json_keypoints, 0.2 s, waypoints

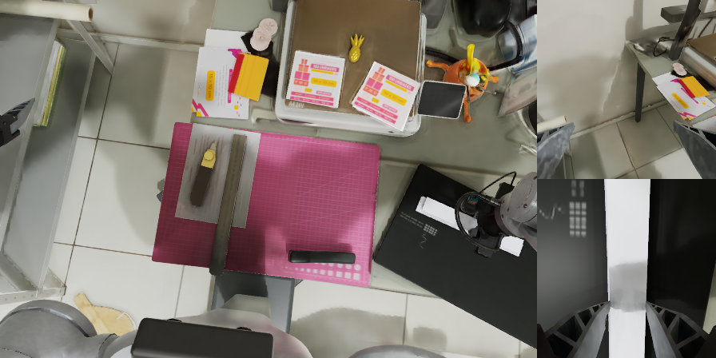R 267 -445 46, 0 0 -100, 95 -32 0, 28. L 357 396 280, 76 -30 -58, -38 -92 -2, 83. Camera 139 -43 947, 19 2 -98, 12 -99 0
{"right": {"points": [266.9, -445.4, 166.2, 244.6, -437.8, 46.1, 290.4, -453.1, 46.3]}, "left": {"points": [266.0, 432.0, 349.3, 337.7, 348.5, 279.2, 376.8, 443.3, 281.3]}}

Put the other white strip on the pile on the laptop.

{"right": {"points": [265.9, -444.9, 161.0, 236.7, -434.8, 41.1, 294.7, -454.6, 40.9]}}
